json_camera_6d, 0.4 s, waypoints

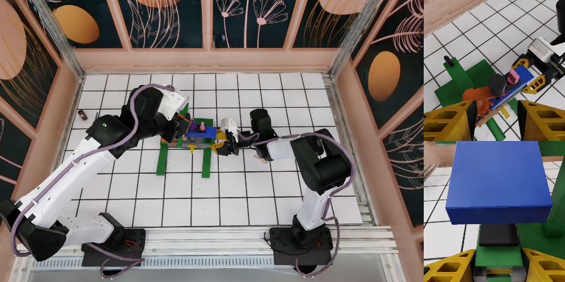R 4 3 973, -97 7 23, 6 -86 51, 34. L -92 -63 794, 49 -20 85, 77 56 -31, 33. Camera 967, 1 -49 -87
{"right": {"position": [0.004, 0.003, 0.973], "rotation": [-0.233, -0.506, -0.831, 0.056, -0.859, 0.508], "gripper": 0.034}, "left": {"position": [-0.092, -0.063, 0.794], "rotation": [0.415, -0.806, -0.422, 0.769, 0.558, -0.310], "gripper": 0.033}}

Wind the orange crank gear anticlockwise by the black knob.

{"right": {"position": [0.004, 0.003, 0.972], "rotation": [-0.233, -0.504, -0.832, 0.054, -0.861, 0.506], "gripper": 0.000}, "left": {"position": [-0.076, -0.068, 0.816], "rotation": [0.411, -0.804, -0.429, 0.770, 0.558, -0.310], "gripper": 0.034}}
